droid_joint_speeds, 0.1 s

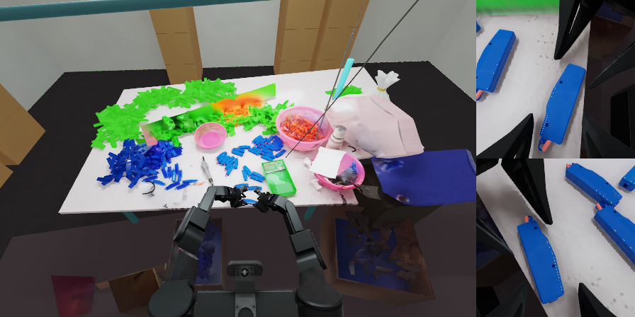R joints -34 13 21 -64 -26 42 51, 554 -75 19, 40 58 -71, 82 -57 0, 46. L joints 53 -5 -37 36 17 -63 -28, 565 -8 20, 12 -71 -70, -99 -17 0, 47. Camera -50 2 1146, 64 2 -77, 0 -100 -3

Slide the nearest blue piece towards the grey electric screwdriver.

[0.00, 0.00, 0.00, 0.00, 0.00, 0.00, -0.01, 0.54, -0.01, 0.00, 0.01, 0.03, 0.03, 0.00, -0.04, 0.54]
